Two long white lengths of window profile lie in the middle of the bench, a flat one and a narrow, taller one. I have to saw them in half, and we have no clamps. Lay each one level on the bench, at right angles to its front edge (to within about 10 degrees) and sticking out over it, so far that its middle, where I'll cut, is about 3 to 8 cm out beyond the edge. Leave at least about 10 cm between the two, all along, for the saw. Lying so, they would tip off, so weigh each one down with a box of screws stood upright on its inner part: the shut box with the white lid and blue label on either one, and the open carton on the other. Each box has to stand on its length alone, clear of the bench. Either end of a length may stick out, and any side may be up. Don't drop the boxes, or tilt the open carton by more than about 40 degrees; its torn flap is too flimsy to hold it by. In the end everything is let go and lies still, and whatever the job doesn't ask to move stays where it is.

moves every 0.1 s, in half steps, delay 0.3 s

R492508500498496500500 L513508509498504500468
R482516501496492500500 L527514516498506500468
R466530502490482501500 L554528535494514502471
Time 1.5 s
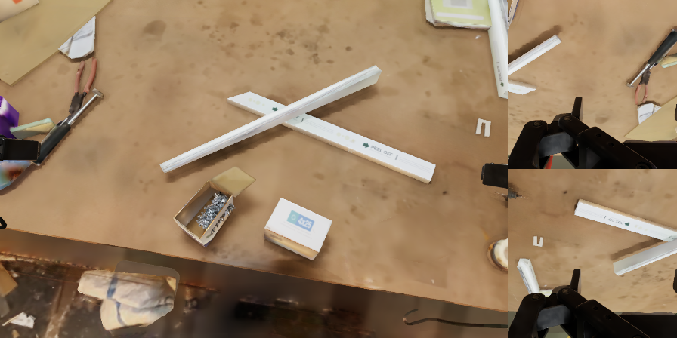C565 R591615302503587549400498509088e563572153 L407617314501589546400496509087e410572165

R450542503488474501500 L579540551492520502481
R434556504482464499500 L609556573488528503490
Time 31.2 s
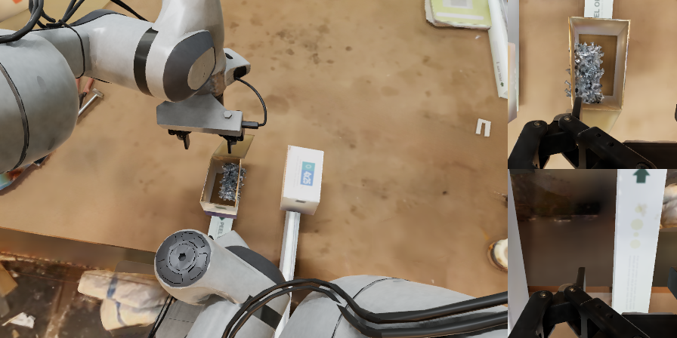C565 R478694271500600501401500516080e551549227 L474667339497597478401500511087e428552255

R518506495 L485494491
R514506497 L488496493
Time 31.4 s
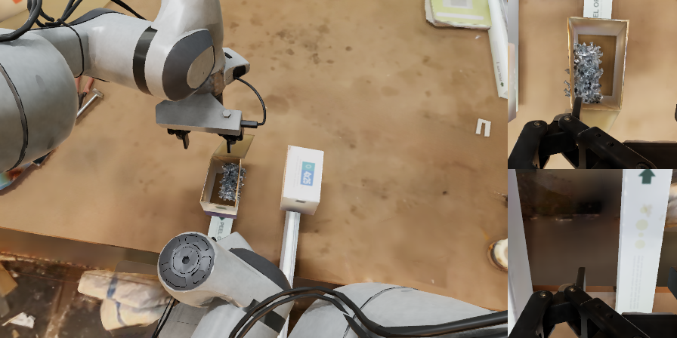C565 R480694270500600501401500515080e551548226 L474667339497597478401500511087e428552255

R508502498 L490496495
L494496496
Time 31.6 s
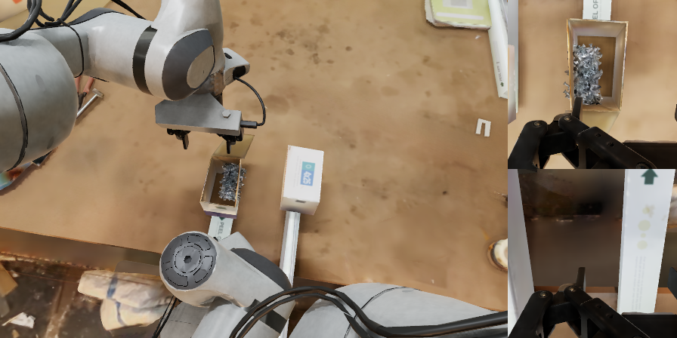C565 R480694270501600500401500515080e551548226 L473667338497597477401500512087e428552255

L498494496
L500496496
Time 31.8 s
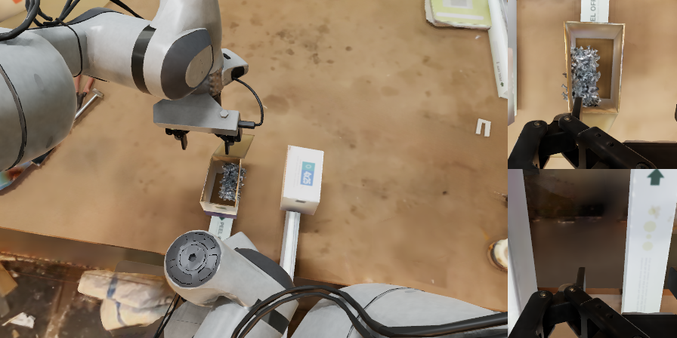C565 R482695270501600500401501515080e552548225 L473667338497597476401500513087e428552255

L502498498
L502500498
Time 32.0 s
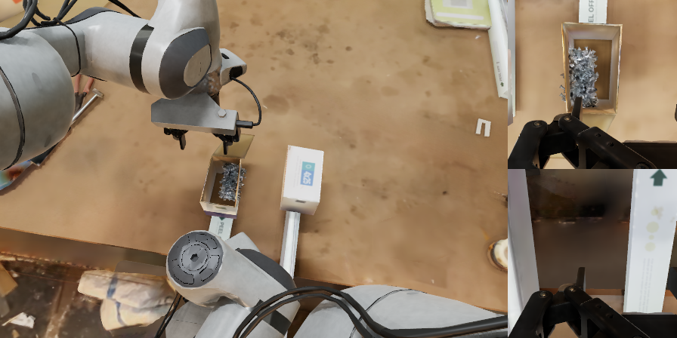C565 R482695270501600499401501515080e552548225 L472666338497597476401500513087e428552255

hold
hold
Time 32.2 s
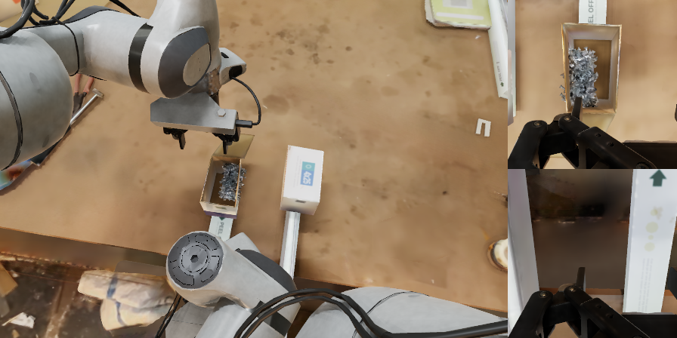C565 R482695270501600500401501515080e552548225 L472666338497597476401500513087e428552255

hold
hold
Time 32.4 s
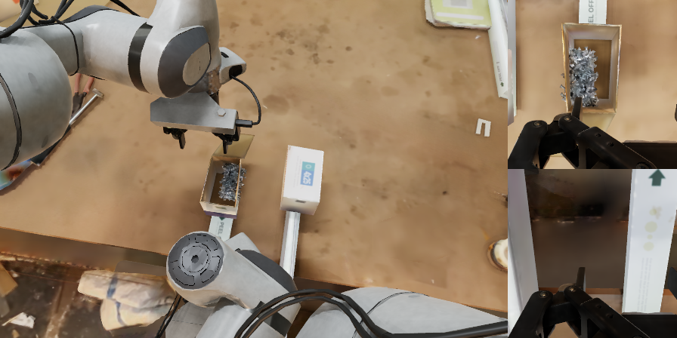C565 R482695270500600500401500515080e552548225 L472666338497597476401500513087e428552255

hold
hold
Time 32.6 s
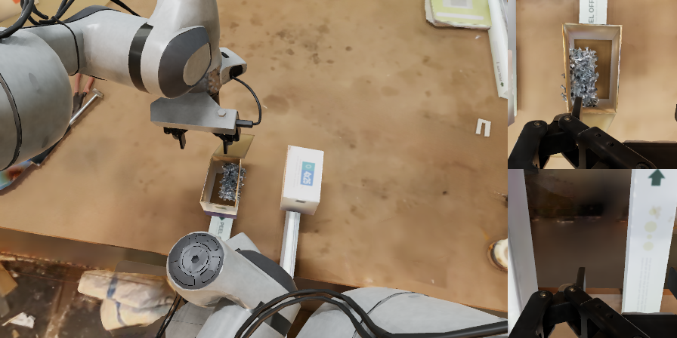C565 R482695270500600500401500515080e552548225 L472666338497597476401500513087e428552255

hold
hold
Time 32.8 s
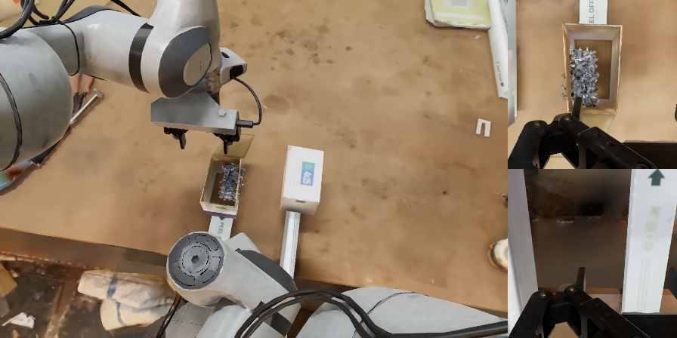C565 R482695270500600500401500515080e552548225 L472666338497597476401500513087e428552255

hold
hold
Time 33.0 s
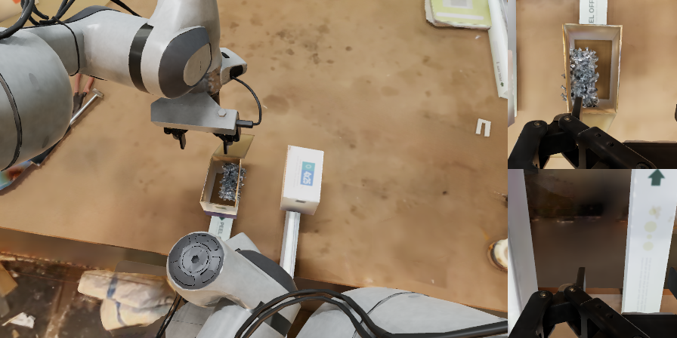C565 R482695270500600500401500515080e552548225 L472666338497597476401500513087e428552255

hold
hold
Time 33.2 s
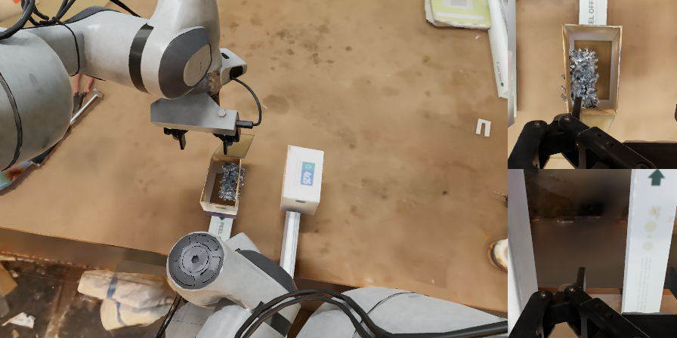C565 R482695270500600500401500515080e552548225 L472666338497597476401500513087e428552255

hold
hold
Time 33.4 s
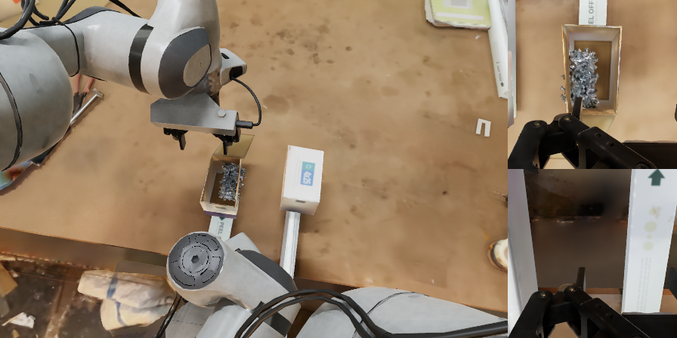C565 R482695270500600500401500515080e552548225 L472666338497597476401500513087e428552255

hold
hold
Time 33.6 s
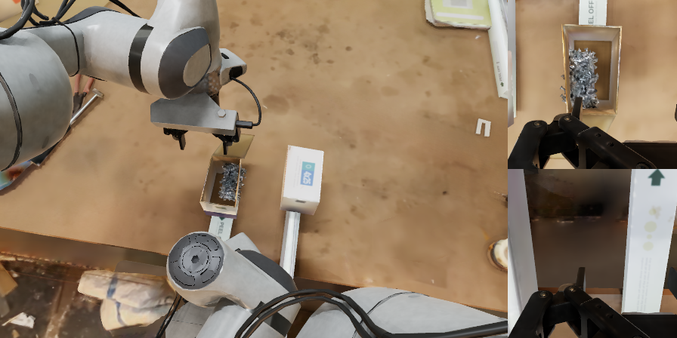C565 R482695270500600500401500515080e552548225 L472666338497597476401500513087e428552255

done
